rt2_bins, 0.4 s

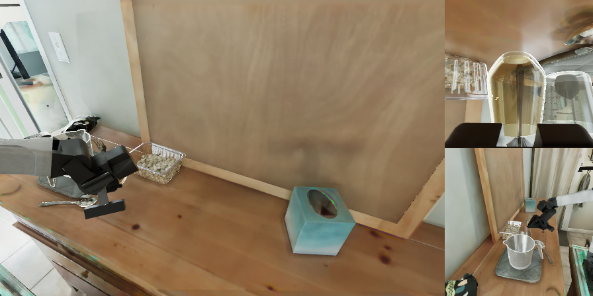R 381 -41 128, 56 63 -54, -74 67 1, 5. Camera 71 -577 531, 75 35 -56, 45 -89 4

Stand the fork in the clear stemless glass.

0 128 128 128 128 128 127 137
